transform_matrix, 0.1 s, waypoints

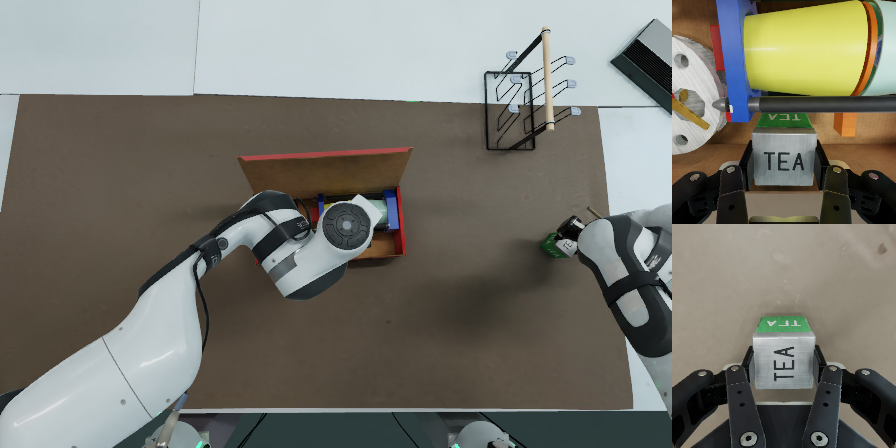R 538 -585 59, 0 -1 -100, -66 -75 1, 51. L 523 -11 72, -1 1 -100, 7 -100 -1, 51. Camera 458 11 882, 15 -2 -99, 1 -100 2
right matrix: 0.753 -0.658 -0.003 0.538 -0.658 -0.753 -0.005 -0.585 0.001 0.006 -1.000 0.059; gripper: 0.051
left matrix: 0.998 0.065 -0.006 0.523 0.065 -0.998 0.013 -0.011 -0.006 -0.013 -1.000 0.072; gripper: 0.051

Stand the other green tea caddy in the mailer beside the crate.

right matrix: 0.756 -0.655 -0.002 0.538 -0.655 -0.756 0.000 -0.584 -0.002 0.001 -1.000 0.061; gripper: 0.011
left matrix: 0.997 0.074 -0.003 0.529 0.074 -0.997 -0.004 -0.023 -0.003 0.004 -1.000 0.060; gripper: 0.010
